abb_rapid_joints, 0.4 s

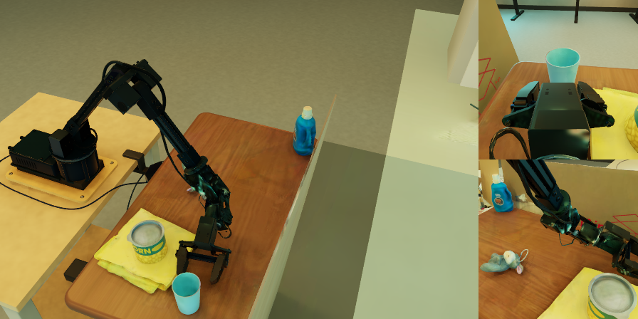R joints -4 39 11 -86 67 139, 372 -172 36, 12 -93 -35, -99 -12 -1, 51. Camera 600 -584 730, -26 70 -67, 94 35 0
MoveAbsJ [-4.3,39.3,10.8,-85.6,67.0,139.0], vmax, fine, tool0;
g_MoveTo 51.1;

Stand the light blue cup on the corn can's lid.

MoveAbsJ [-5.1,39.4,11.0,-85.6,67.7,139.4], vmax, fine, tool0;
